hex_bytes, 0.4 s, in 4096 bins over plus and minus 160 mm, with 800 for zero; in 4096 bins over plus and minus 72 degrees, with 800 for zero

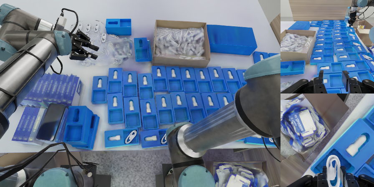R 647 800 175, 0 100 0, -63 0 77, 28. L -184 569 473, 82 57 -2, -2 -1 -100, 40. Camera 849, 1 90 44, 100 -1 0

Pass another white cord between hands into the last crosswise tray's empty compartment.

8067F98B4800800800FF08008008008008008008A6
